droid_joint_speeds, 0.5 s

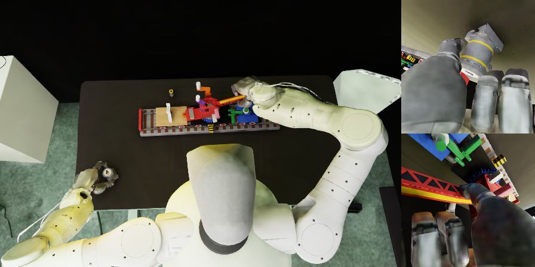R joints 118 -35 -44 96 -68 0 -22, 516 -116 184, 3 17 -98, -100 -7 -4, 13, tips -28 -86 195, -26 -105 196, -15 -76 99, 4 -80 92, 22 -87 79. L joints 87 -100 -47 100 -81 -29 7, 275 438 39, 21 -45 -87, 90 44 -1, 56, tips -41 73 198, -39 139 197, -12 79 97, 5 80 91, 24 86 80. Camera 3 52 1301, 32 -1 -95, -7 -100 -1

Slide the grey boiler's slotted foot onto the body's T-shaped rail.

[0.00, 0.00, 0.00, 0.00, 0.00, 0.00, 0.00, 0.96, 0.000, 0.000, 0.000, 0.000, 0.000, 0.000, 0.000, 0.000, 0.000, 0.000, 0.000, 0.000, 0.000, 0.000, 0.000, 0.00, 0.00, 0.00, 0.00, 0.00, 0.00, 0.00, 0.71, 0.006, 0.013, -0.003, 0.006, -0.015, -0.002, 0.000, 0.000, 0.000, 0.000, 0.000, 0.000, 0.000, 0.000, 0.000]
